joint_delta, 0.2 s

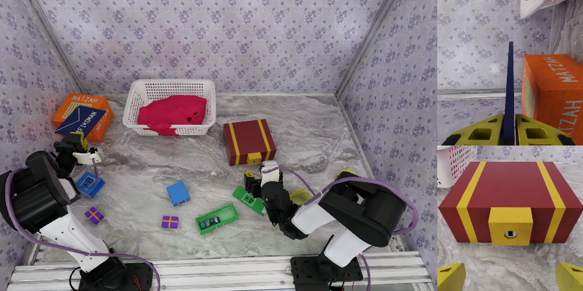R joints 46 95 13 58 36 14, 300 -139 76, 94 12 -32, 12 -99 0, 67. L joints 34 106 35 66 44 92, 411 461 155, 99 -14 -7, -7 0 -100, 6. Camera -122 35 848, 57 -4 -82, -4 -100 2

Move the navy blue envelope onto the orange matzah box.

R500500500500500500501 L487593605530444473494
